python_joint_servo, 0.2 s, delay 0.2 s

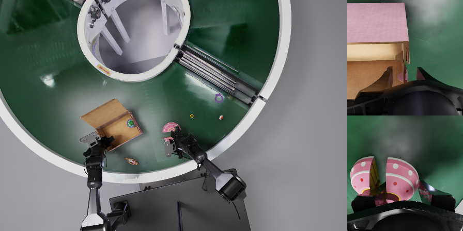R joints 33 107 -63 22 42 -67, 291 -69 23, 7 28 -96, -99 12 -4, 52. L joints -5 99 -67 10 42 -26, 397 282 90, 46 17 -87, -26 97 5, 36. Camera 380 -85 1189, 4 -2 -100, -26 -97 1
right.servo_j([0.584, 1.865, -1.093, 0.376, 0.738, -1.175])
right.gripper.move(0.052)
left.servo_j([-0.087, 1.728, -1.163, 0.175, 0.729, -0.454])
left.gripper.move(0.036)

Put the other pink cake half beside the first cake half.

right.servo_j([0.586, 1.886, -1.093, 0.417, 0.746, -1.187])
right.gripper.move(0.051)
